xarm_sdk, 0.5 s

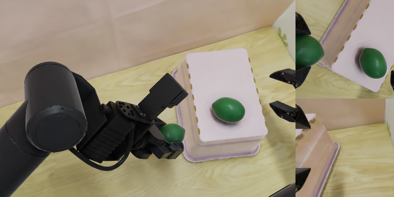R 306 -341 144, 68 7 -73, -73 14 -66, 69. L 294 -51 167, -2 -50 -86, -96 -24 16, 56. Camera 164 54 825, 33 -13 -93, -38 -93 0
right.set_servo_cartesian([306.1, -340.8, 144.2, -137.8, 8.6, -93.4])
right.set_gripper_position(543)
left.set_servo_cartesian([294.2, -51.5, 167.0, 169.6, -28.5, -71.1])
left.set_gripper_position(443)

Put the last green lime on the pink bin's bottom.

right.set_servo_cartesian([306.2, -340.7, 144.3, -137.8, 8.6, -93.4])
right.set_gripper_position(532)
left.set_servo_cartesian([378.2, -180.6, 188.8, 168.1, -30.2, -46.6])
left.set_gripper_position(318)
